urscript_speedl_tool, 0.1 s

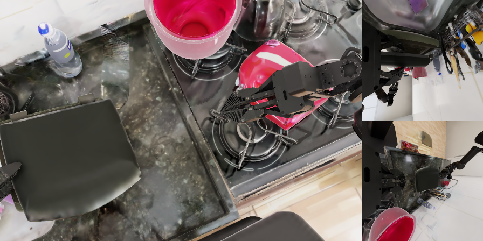R 89 797 258, -80 60 -7, -19 -14 97, 0. L -336 881 157, 63 32 70, 31 -94 15, 52. Camera 1039, 0 96 29, 100 0 0

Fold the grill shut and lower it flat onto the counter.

speedl(in_tool([0.000, 0.000, 0.000, 0.00, 0.00, 0.00]), a=5) # right
rq_move(255) # right
speedl(in_tool([-0.033, -0.014, 0.070, -0.15, -0.04, -0.06]), a=5) # left
rq_move(228) # left
